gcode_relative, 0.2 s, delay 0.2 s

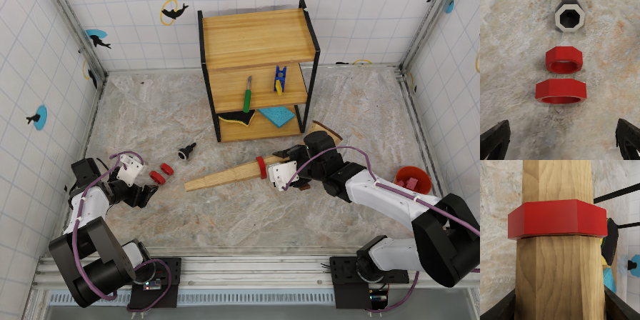R 276 -72 122, 48 63 -61, 69 17 71, 54. L 247 324 71, 58 -39 -72, -56 -83 0, 81. Camera -179 5 951, 49 3 -87, 0 -100 -4

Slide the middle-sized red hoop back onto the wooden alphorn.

T1 G91 G1 X0.0 Y0.0 Z0.0 A0.0 B0.0 C0.0 S40.7
T2 G91 G1 X12.9 Y-3.0 Z-10.4 A0.4 B-1.4 C0.7 S82.0
